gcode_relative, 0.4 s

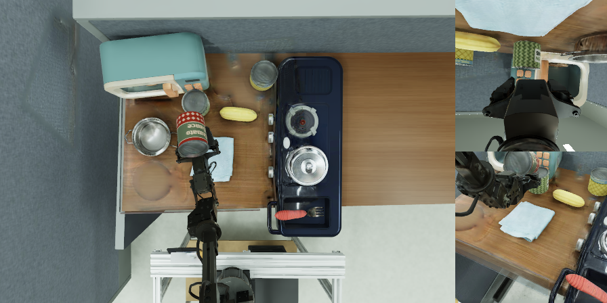R 373 75 86, 92 17 -36, -20 98 -7, 51. Camera 348 -10 748, -2 2 -100, -2 -100 -2

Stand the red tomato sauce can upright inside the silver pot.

G91 G1 X-18.1 Y48.2 Z-6.7 A-0.2 B1.0 C8.2 S50.2
